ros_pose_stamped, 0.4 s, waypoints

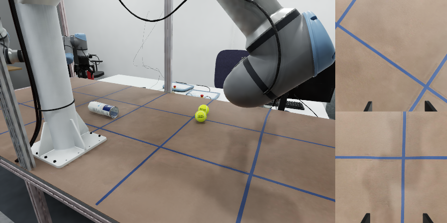R 488 -784 194, -5 6 -100, 1 -100 -6, 87. L 564 484 158, 4 8 -100, 57 -82 -4, 88. Camera -507 -817 520, 81 44 -38, 48 -88 1
right_pose: {position: {x: 0.4876, y: -0.7844, z: 0.1936}, orientation: {x: -0.999, y: -0.005, z: 0.026, w: 0.029}}
right_gripper: {position: 0.0872}
left_pose: {position: {x: 0.5636, y: 0.4836, z: 0.1585}, orientation: {x: -0.954, y: -0.296, z: -0.029, w: 0.032}}
left_gripper: {position: 0.0876}

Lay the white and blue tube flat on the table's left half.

left_pose: {position: {x: 0.5108, y: 0.3128, z: 0.1212}, orientation: {x: -0.886, y: -0.462, z: -0.027, w: 0.028}}
